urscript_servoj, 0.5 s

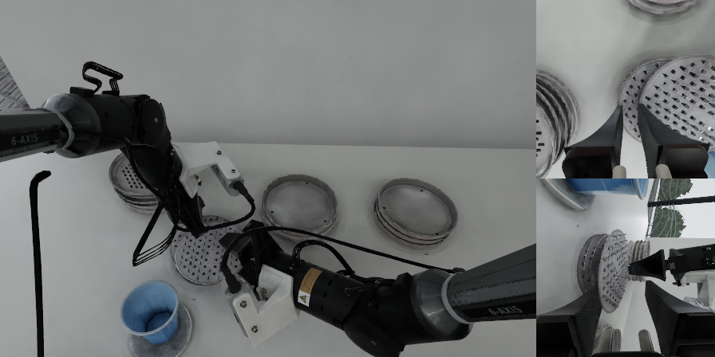R joints 54 115 -41 0 -47 -91, 279 82 74, 56 75 -35, 21 28 94, 52. L joints -15 106 -71 -13 51 48, 357 163 61, 12 -17 -98, -84 -53 -1, 16. Camera 23 48 496, 70 -3 -71, -1 -100 3
servoj([0.9498, 2.0070, -0.7218, -0.0023, -0.8258, -1.5842]) # right
rq_move(111) # right
servoj([-0.2546, 1.8506, -1.2447, -0.2320, 0.8831, 0.8416]) # left
rq_move(211) # left

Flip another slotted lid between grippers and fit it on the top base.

servoj([0.9519, 1.9584, -0.6876, -0.0007, -0.8177, -1.5825]) # right
rq_move(255) # right
servoj([-0.1544, 1.8378, -1.4243, -0.2050, 1.0817, 0.7914]) # left
